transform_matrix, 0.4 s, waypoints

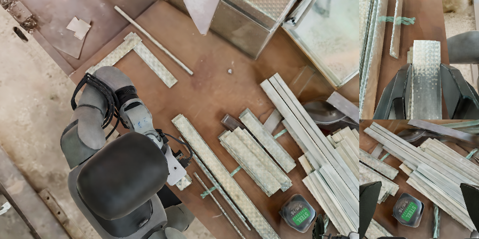R 310 -338 220, 67 43 -60, 51 -86 -4, 82. L 115 -35 43, 0 -67 -74, -100 2 -1, 29. Camera 103 -61 1090, 11 13 -99, 77 -64 0
right matrix: 0.536 0.512 0.671 0.310 0.280 -0.858 0.431 -0.338 0.796 -0.043 -0.604 0.220; gripper: 0.082
left matrix: -0.024 -1.000 -0.004 0.115 -0.742 0.020 -0.670 -0.035 0.669 -0.013 -0.743 0.043; gripper: 0.029

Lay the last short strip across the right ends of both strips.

right matrix: 0.535 0.513 0.671 0.310 0.280 -0.857 0.432 -0.337 0.797 -0.043 -0.603 0.221
left matrix: -0.018 -1.000 -0.015 0.112 -0.744 0.023 -0.668 -0.034 0.668 -0.001 -0.744 0.062; gripper: 0.018
